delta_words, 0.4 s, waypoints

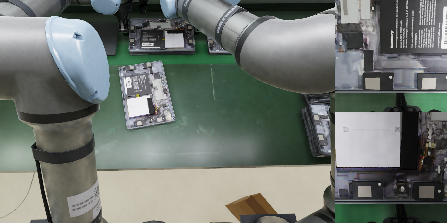R 121 714 670, 1 100 -1, -2 1 100, 0. L -157 712 662, -1 100 1, 4 1 -100, 0. Camera 747, 1 91 41, 100 -1 0

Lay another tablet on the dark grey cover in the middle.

R left 3 down 2 tipaway 0 L right 2 down 4 tipaway 0 open 1
